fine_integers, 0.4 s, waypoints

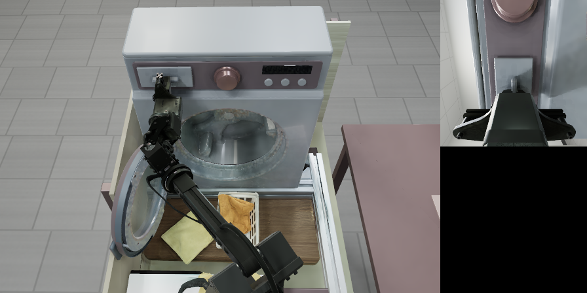R 320 133 426, 100 3 0, 0 0 -100, 7. Camera -199 -7 927, 60 5 -80, 5 -100 -2
32026,13312,42591,-12227,11858,-11858,682

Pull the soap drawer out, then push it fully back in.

29463,13207,42696,-12143,11842,-11873,0
